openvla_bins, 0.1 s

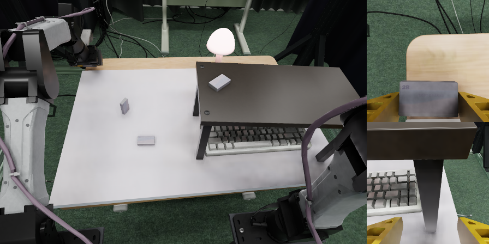R 410 68 529, -4 -48 88, 100 3 6, 50. L -354 -223 826, -9 13 99, 99 -6 10, 49. Camera 558, 6 -60 -79

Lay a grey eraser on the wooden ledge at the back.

128 128 128 128 128 128 136 128 129 128 127 128 128 21
